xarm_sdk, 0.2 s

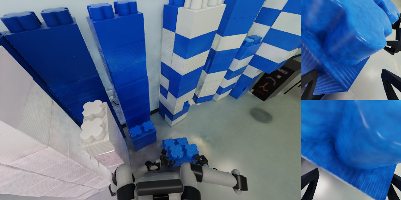R 246 -403 301, 63 20 -75, 50 -85 19, 90. L 254 -154 345, 25 -84 -49, -58 -53 61, 90. Camera -51 25 1546, 67 -3 -75, -7 -100 -3
right.set_servo_cartesian([246.3, -403.4, 300.5, 165.5, -39.2, 39.6])
right.set_gripper_position(850)
left.set_servo_cartesian([253.9, -154.0, 344.5, 128.7, -38.1, -9.9])
left.set_gripper_position(850)

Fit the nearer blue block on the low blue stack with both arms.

right.set_servo_cartesian([265.5, -382.1, 355.4, 166.7, -41.9, 40.8])
right.set_gripper_position(848)
left.set_servo_cartesian([256.3, -174.6, 411.1, 120.7, -42.5, -4.2])
left.set_gripper_position(845)
